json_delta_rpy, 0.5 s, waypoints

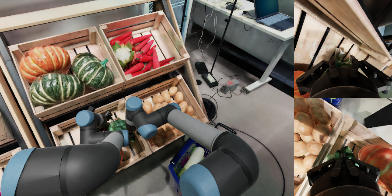R 479 278 565, 4 12 -99, -91 42 1, 1. L 544 426 575, 53 -12 -84, 73 -44 53, 49. Camera -70 142 1459, 69 6 -73, 8 -100 0

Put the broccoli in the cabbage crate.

{"right": {"position": {"x": 2.1, "y": 8.0, "z": -5.1}, "rotation": {"roll": 0.7, "pitch": -0.2, "yaw": 0.2}, "grip": 0.00}, "left": {"position": {"x": 1.3, "y": -0.9, "z": -11.0}, "rotation": {"roll": -0.5, "pitch": 0.0, "yaw": -0.2}, "grip": 0.59}}
